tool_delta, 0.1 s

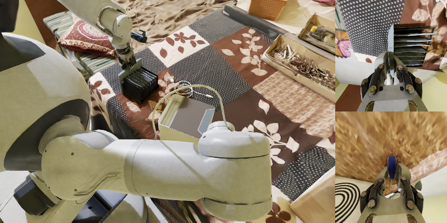R 180 827 328, 14 99 -2, -9 -1 -100, 19. L -163 732 789, 8 99 12, 79 0 -61, 10. Camera 839, 0 80 60, 100 0 0

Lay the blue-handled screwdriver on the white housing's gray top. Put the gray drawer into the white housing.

R502501480500500500481 L505497492499501502490
